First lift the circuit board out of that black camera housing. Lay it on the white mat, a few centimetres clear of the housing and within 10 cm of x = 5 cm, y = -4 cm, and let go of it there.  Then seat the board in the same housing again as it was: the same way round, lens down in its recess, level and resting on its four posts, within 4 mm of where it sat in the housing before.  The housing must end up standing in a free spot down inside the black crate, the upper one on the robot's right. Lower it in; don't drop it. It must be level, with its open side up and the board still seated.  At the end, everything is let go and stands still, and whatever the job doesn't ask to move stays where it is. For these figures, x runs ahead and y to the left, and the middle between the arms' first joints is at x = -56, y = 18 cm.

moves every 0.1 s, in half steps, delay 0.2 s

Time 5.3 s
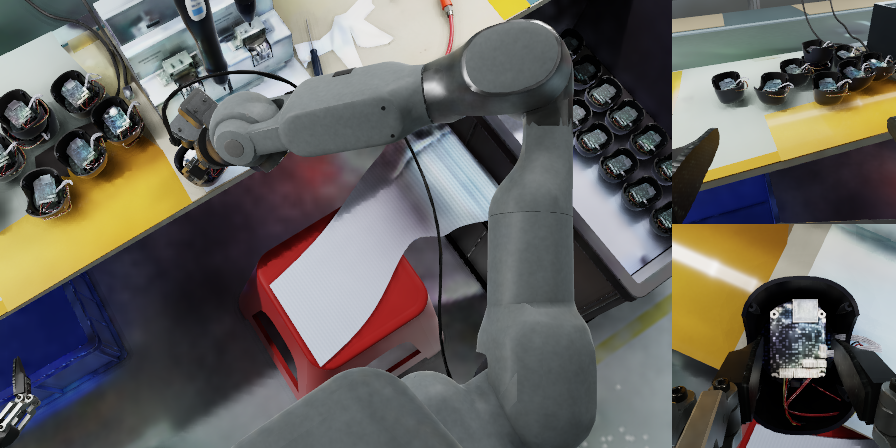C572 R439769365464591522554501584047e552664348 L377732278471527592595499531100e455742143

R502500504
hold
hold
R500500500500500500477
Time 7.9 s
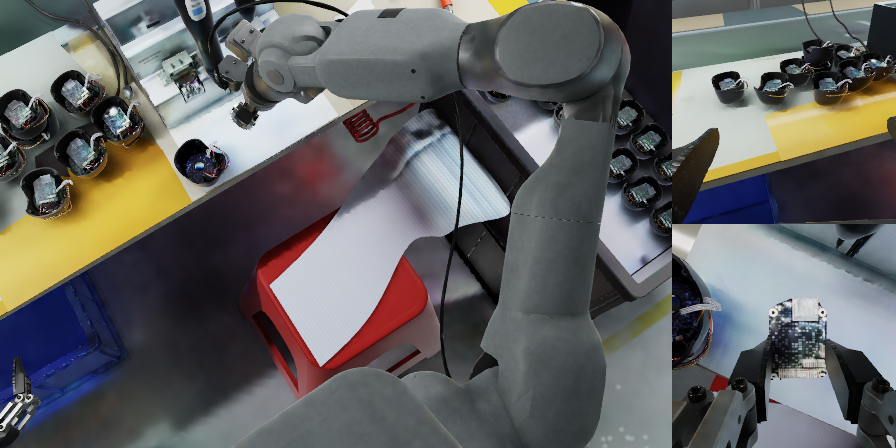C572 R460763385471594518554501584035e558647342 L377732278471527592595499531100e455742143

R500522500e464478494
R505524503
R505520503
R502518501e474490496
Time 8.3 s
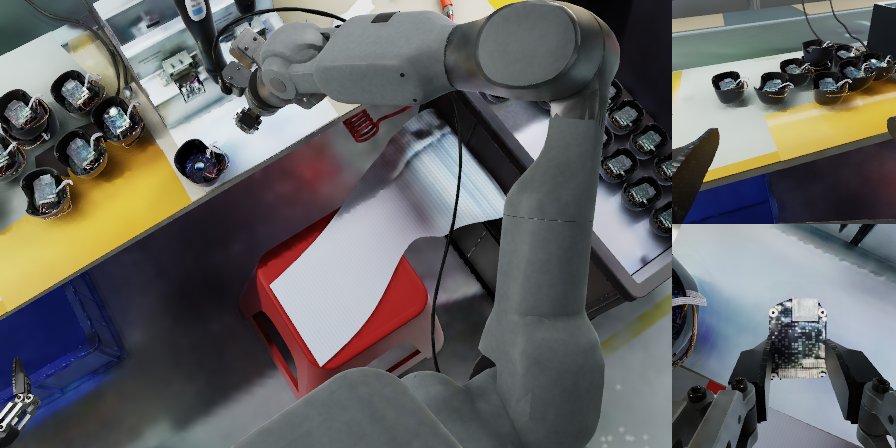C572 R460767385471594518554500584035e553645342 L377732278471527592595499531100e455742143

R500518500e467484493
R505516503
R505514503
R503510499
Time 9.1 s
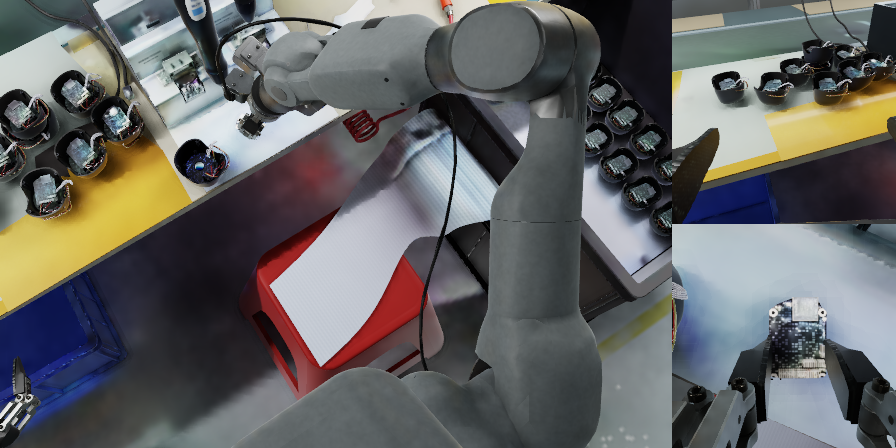C572 R460772385471594518554501584035e548643341 L377732278471527592595499531100e455742143

hold
hold
R500500500501500498518
R501500498501500498518
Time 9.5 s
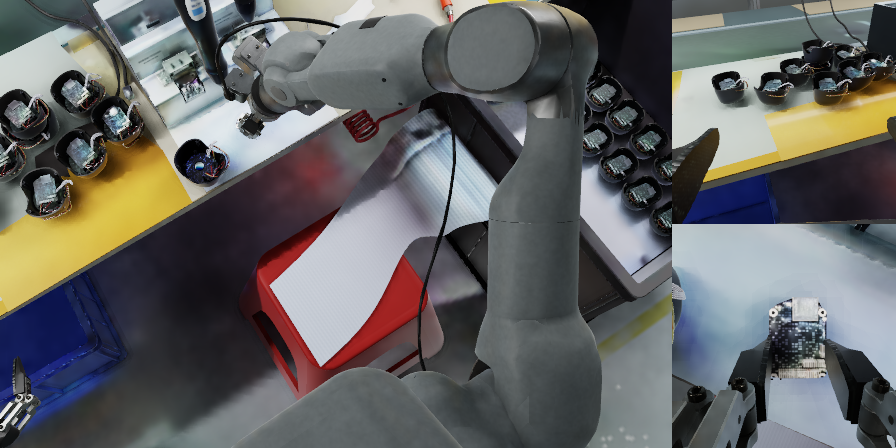C572 R461772385471594518554500584035e547642341 L377732278471527592595499531100e455742143

R499500497498498499514
hold
hold
hold
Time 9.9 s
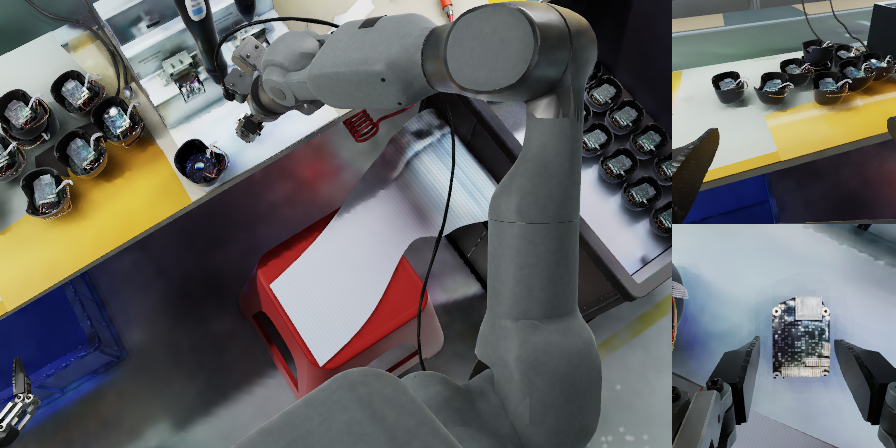C572 R460772386471594517553501585051e547642340 L377732278471527592595499531100e455742143

hold
R509476494
R516450489
R510454495
R506478499e492470483
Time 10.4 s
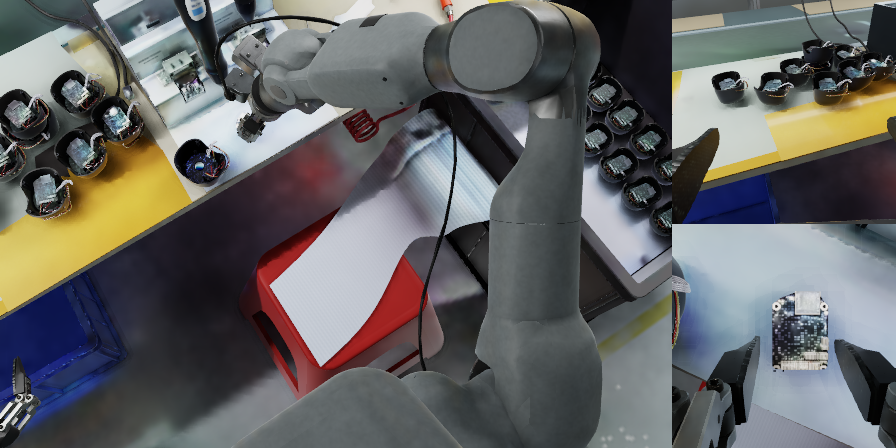C572 R462767384472594517553500585051e547640339 L377732278471527592595499531100e455742143

R504496498e484480488
R503496502
hold
hold
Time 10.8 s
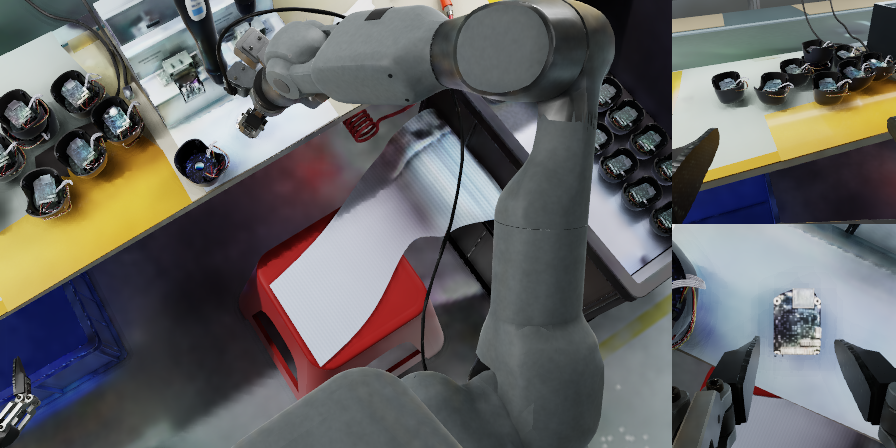C572 R463765384472594517553500585051e548636337 L377732278471527592595499531100e455742143

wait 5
R495512504
R494522506
R492526505
R493520503e469498497
R493512503e468492494
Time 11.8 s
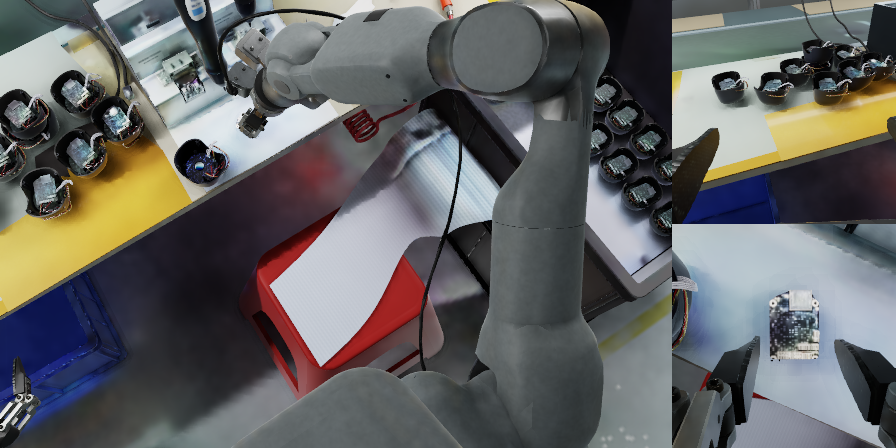C572 R462768385472594517553501584051e546637338 L377732278471527592595499531100e455742143

R500510504
R497512508
R495516504
R494516501
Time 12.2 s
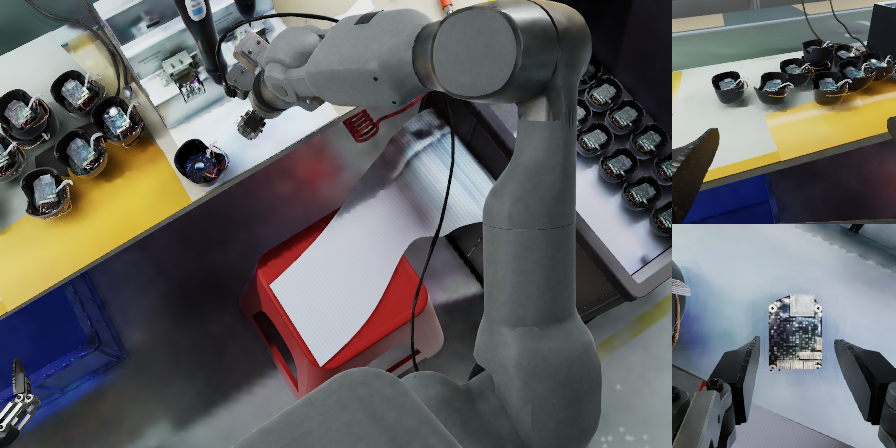C572 R461770386471594517553500585051e542637338 L377732278471527592595499531100e455742143

R496508500501500498473e481496497
R496502500501500498473e483494494
R499500502503498499480
R502500501502500501490
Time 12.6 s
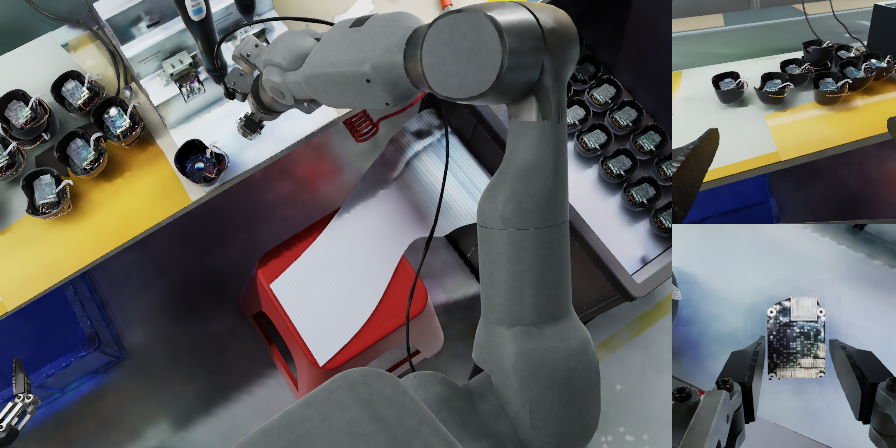C572 R461772386472594518553500585035e540638338 L377732278471527592595499531100e455742143

R501500498500500500490
R500500500500500500490
hold
hold
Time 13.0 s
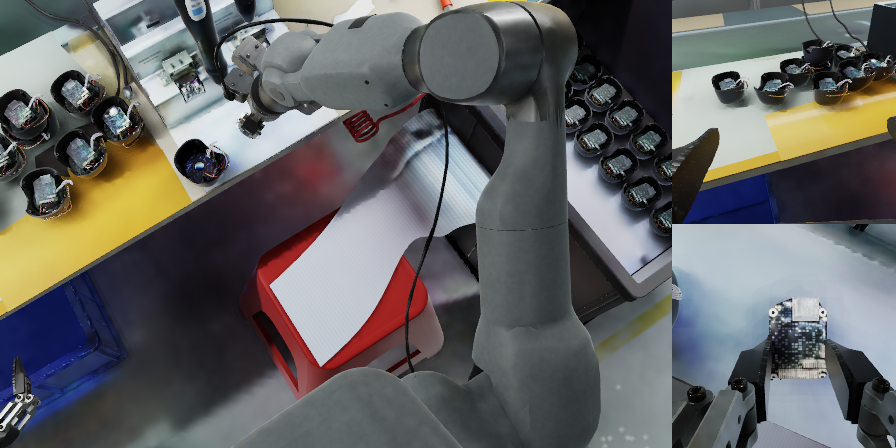C572 R461772386472594518553500585035e540637337 L377732278471527592595499531100e455742143

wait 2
R500474500
R500446500
R497426501
R495424497
R476444478501500503490
R457464463501500506490e480468476
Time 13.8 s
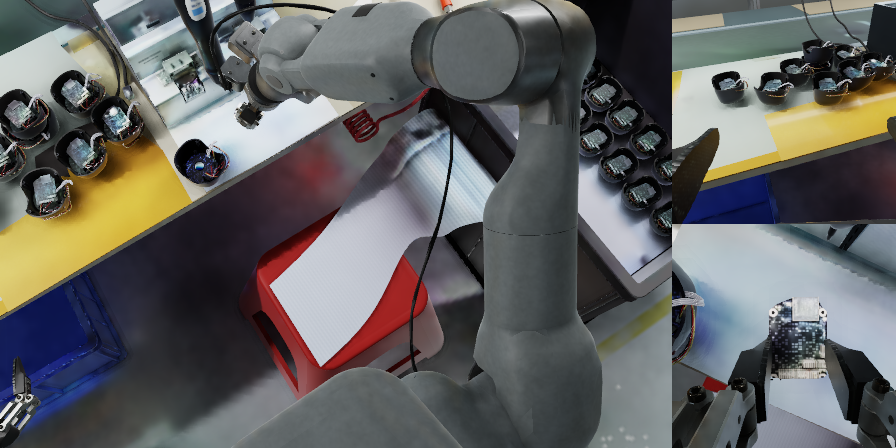C572 R461760386472594518553499585035e541632334 L377732278471527592595499531100e455742143

R446488447501498506490e468478480
R449498449504500505490
R471502468
R471502468
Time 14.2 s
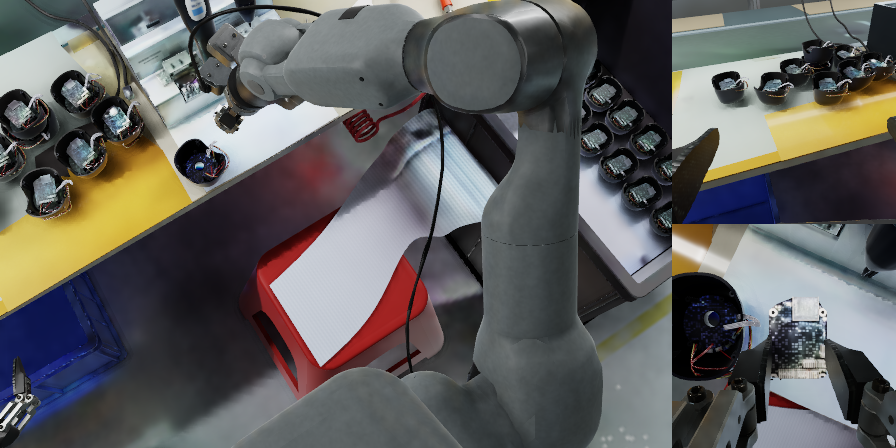C572 R451756378468593520554500584035e539627330 L377732278471527592595499531100e455742143

R469500471503500502490
R463502465e501512510
R481504474e514516516
R482502479498500503490
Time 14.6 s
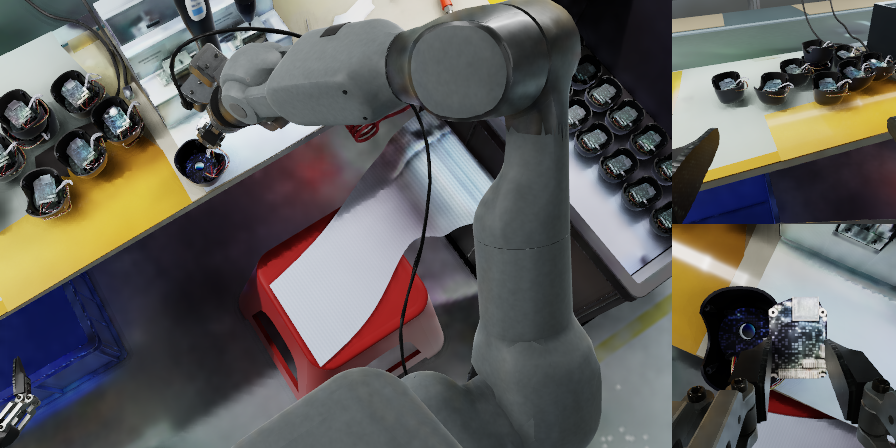C572 R445756372467592522554499584035e536627330 L377732278471527592595499531100e455742143

R483502482
R485502483
R486502484502500501490
R486500484e510514511
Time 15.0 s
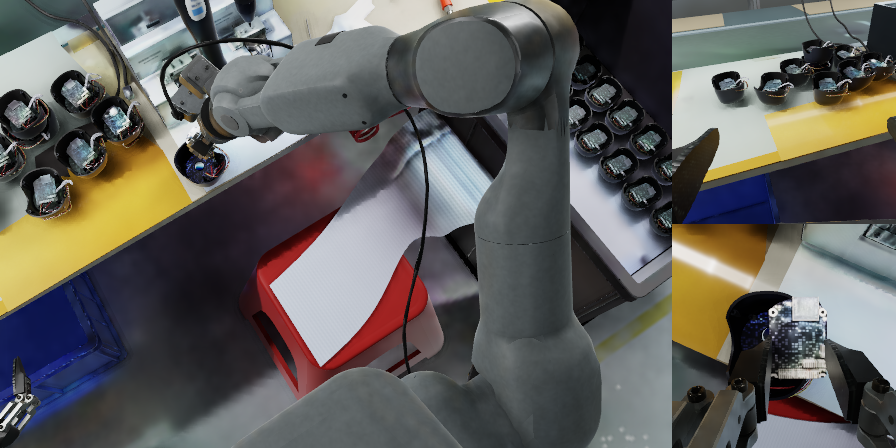C572 R442756369466591522554500584035e537629332 L377732278471527592595499531100e455742143

R489502484e512518515
R488502485
R489502488499498502490
R494502491
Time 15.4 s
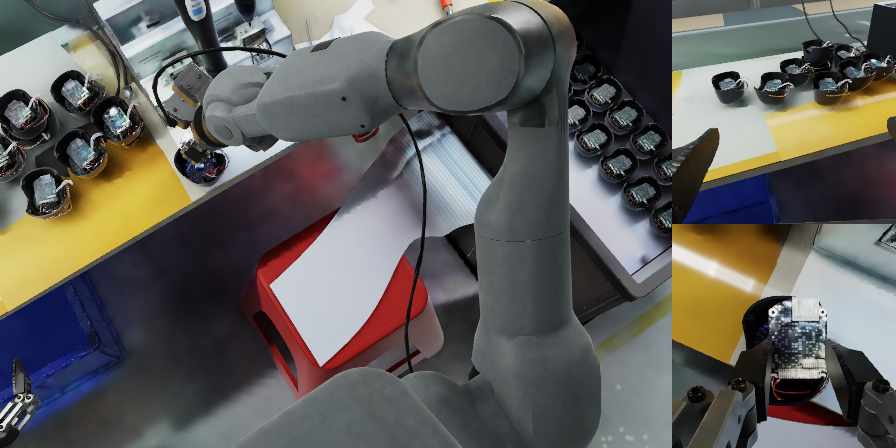C572 R440756367465591523554500584035e537631333 L377732278471527592595499531100e455742143

R496502495
hold
hold
hold
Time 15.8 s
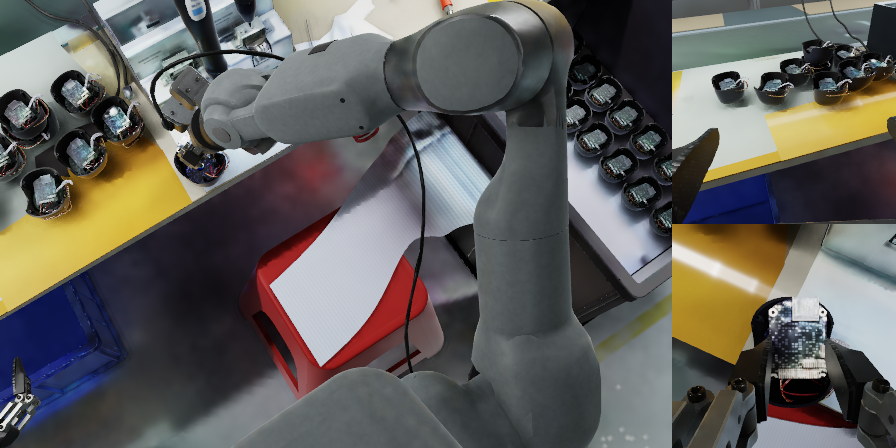C572 R439757366464591522553500585035e537632333 L377732278471527592595499531100e455742143

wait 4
R500516500
R501530498
R504536498
R506530499501502498490e506528520
R504522500e510526518
R500516496
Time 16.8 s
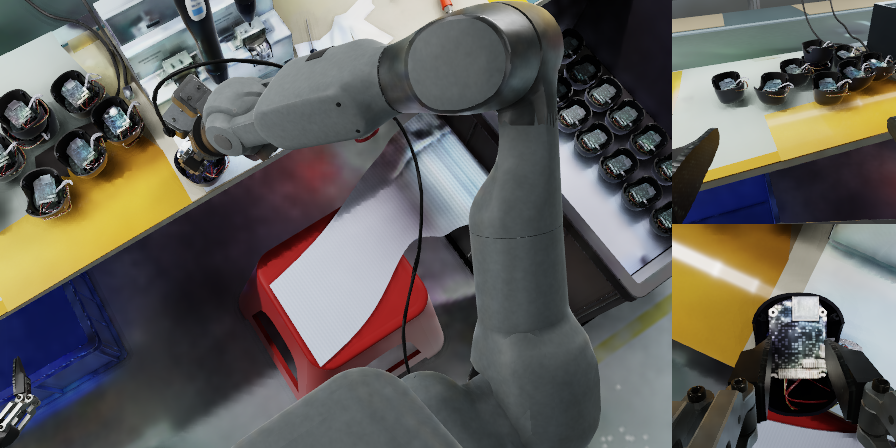C572 R439762367465591523553499584035e536634335 L377732278471527592595499531100e455742143

R501514498
R502516501
R503516502
R503516502e505518510
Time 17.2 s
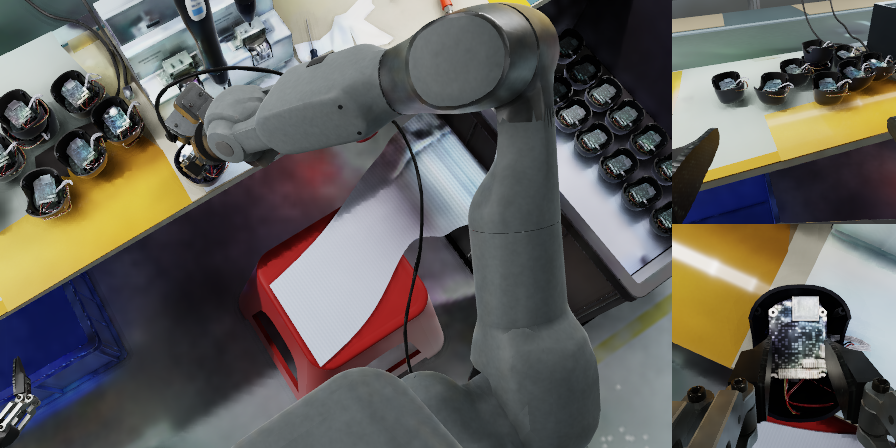C572 R439765366465591523554500584035e536638337 L377732278471527592595499531100e455742143

R503510502e508514510
R503504499
hold
R503500502
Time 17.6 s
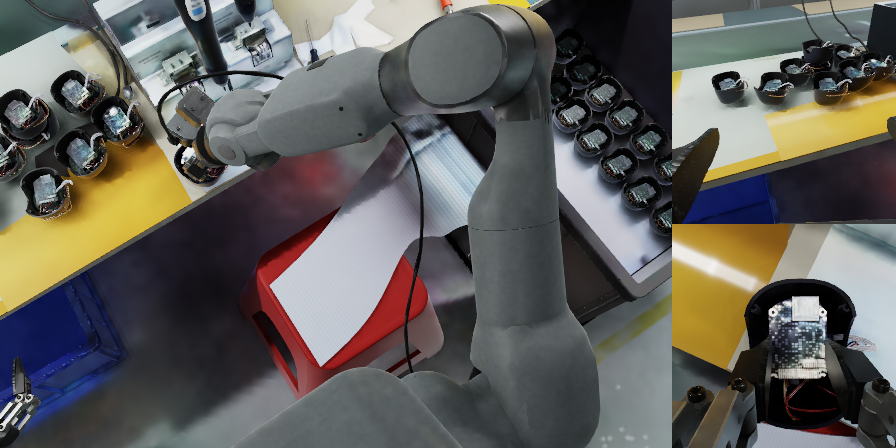C572 R439767366465591523554500584035e537640338 L377732278471527592595499531100e455742143

R503500502
hold
hold
hold
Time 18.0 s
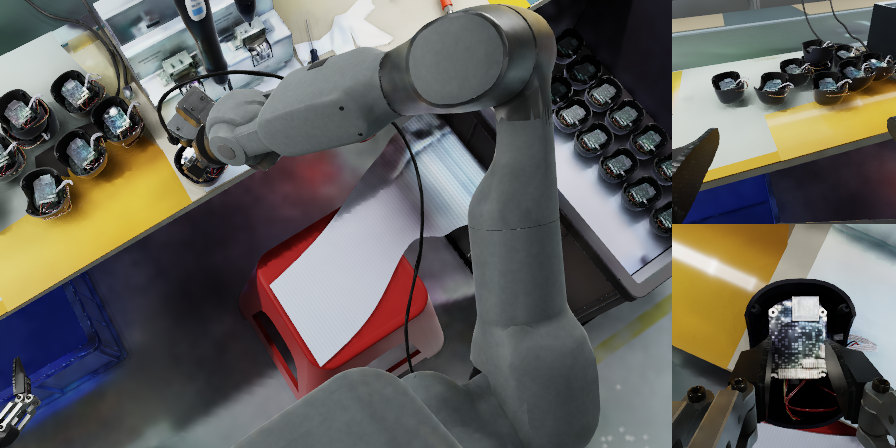C572 R439767366465591523554499584035e537640338 L377732278471527592595499531100e455742143

hold
R500506500
R500512500
R500512500
R500512500
R497512501
R498508499
Re504508505
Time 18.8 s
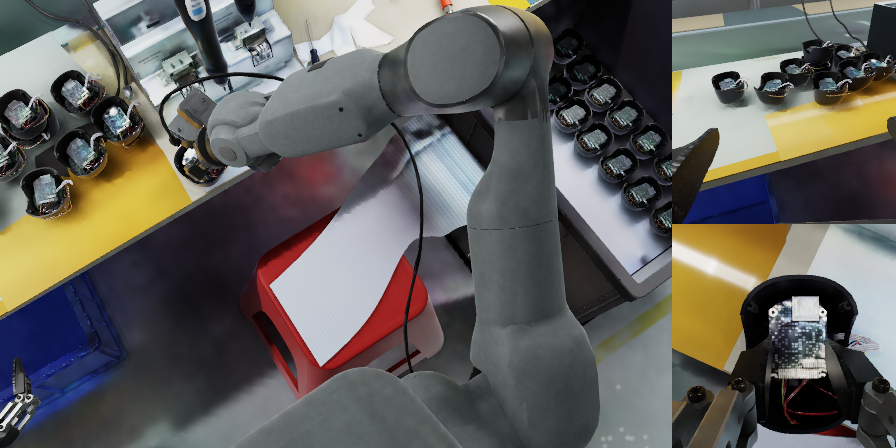C572 R439769366465591523554500584035e536641339 L377732278471527592595499531100e455742143

Re505506503
hold
hold
hold
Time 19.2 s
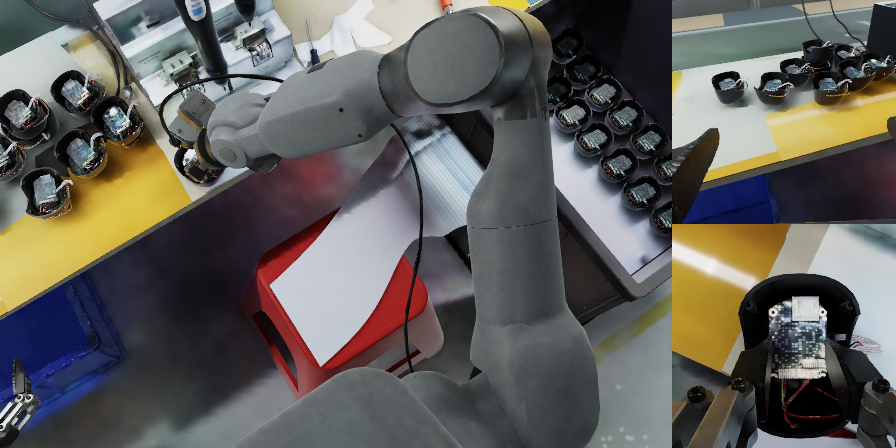C572 R439769366465591523554499584035e536642339 L377732278471527592595499531100e455742143

hold
R500502500500502500514
R500502500500502500512
R501500498500500500509
hold
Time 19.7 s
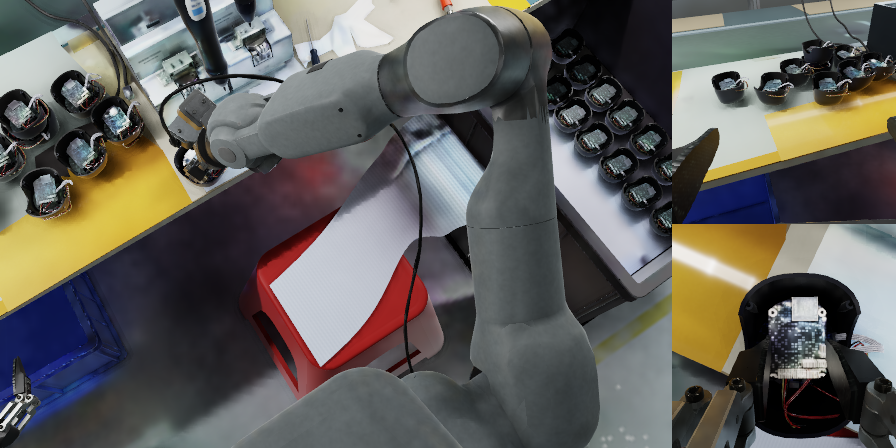C572 R439770366465591523554499584044e536642339 L377732278471527592595499531100e455742143

hold
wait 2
R499484502
R499468502
R502466501496500495535
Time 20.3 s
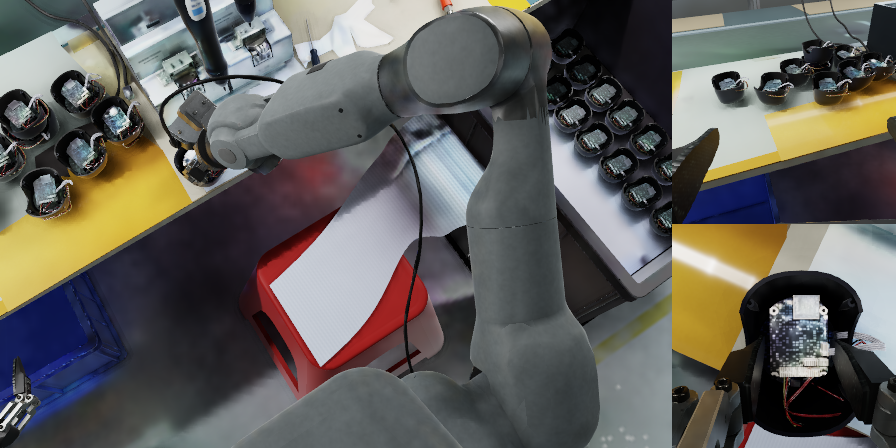C572 R439768366465591523554499584045e537641339 L377732278471527592595499531100e455742143

R506474501490500489535
R501484506494500491526
R496490507499500497509
hold
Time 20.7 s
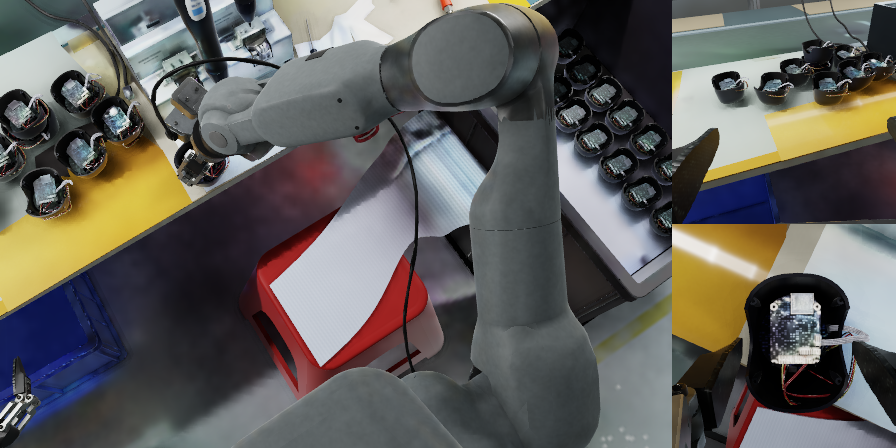C572 R440763366470593519554500584079e537639338 L377732278471527592595499531100e455742143

hold
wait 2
R500512500
R498522499
R500528500
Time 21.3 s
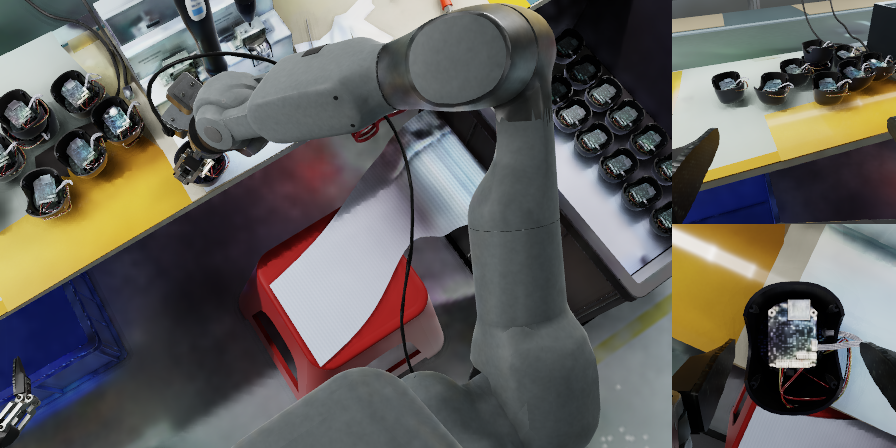C572 R440764366470593519554500584081e536639338 L377732278471527592595499531100e455742143

R502524501
R502516501
R502514501
R502516501
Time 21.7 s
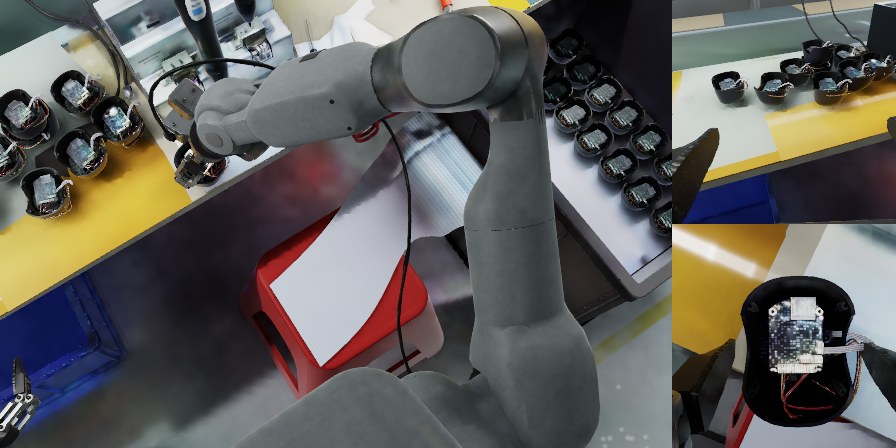C572 R439768366470594519554500584081e535641339 L377732278471527592595499531100e455742143

R502520501
R502518501
R502512501500500500469
R502506501500500500469
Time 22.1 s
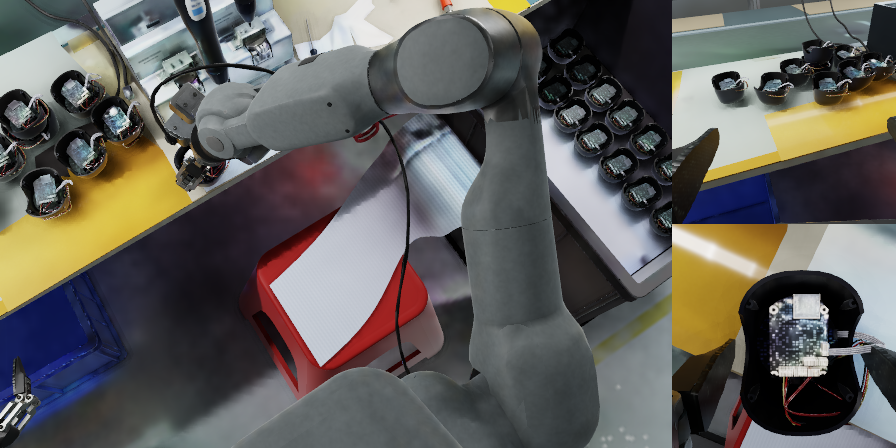C572 R439771366470594519554500584081e534642339 L377732278471527592595499531100e455742143

R502504501502500501477
R502502501502500501483
R503502502500500500483
R503502502500500500483
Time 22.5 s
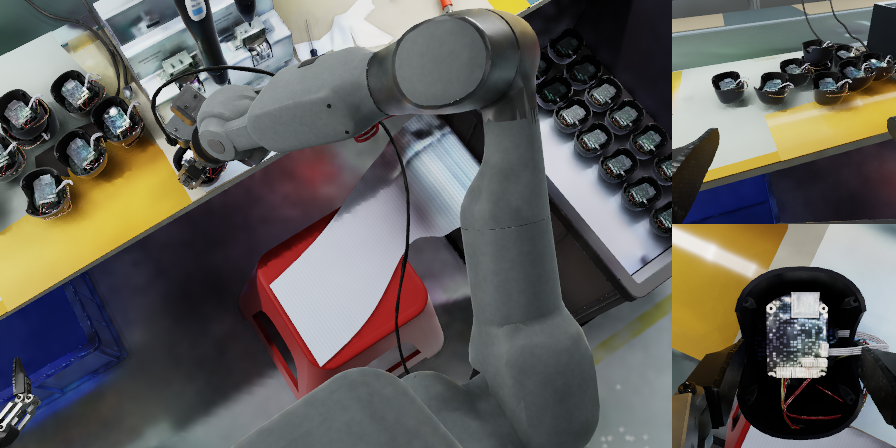C572 R439771366469593519554500584067e534643339 L377732278471527592595499531100e455742143

R503502502
R503502502
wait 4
R506470501
R512438500501504498490
R529436502499512502490
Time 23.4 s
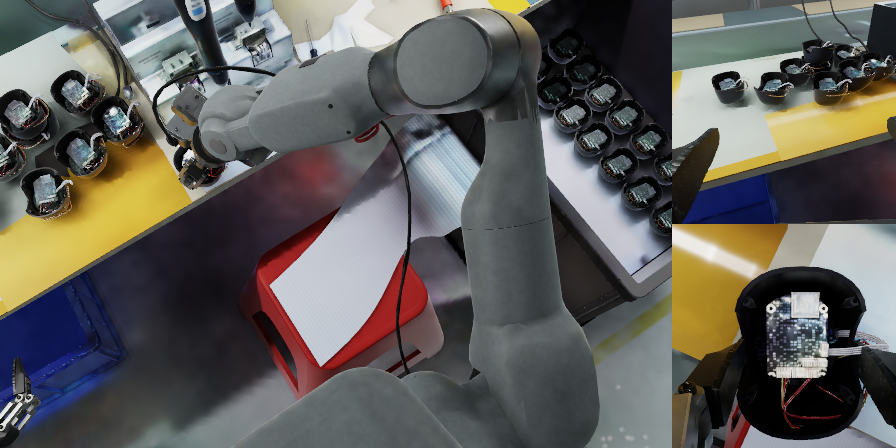C572 R441770366471594519554500584067e536641339 L377732278471527592595499531100e455742143

R547456501501514503490
R558476498499516502490
R557486496499516502490e564500503
R562492499501518503490e571510507
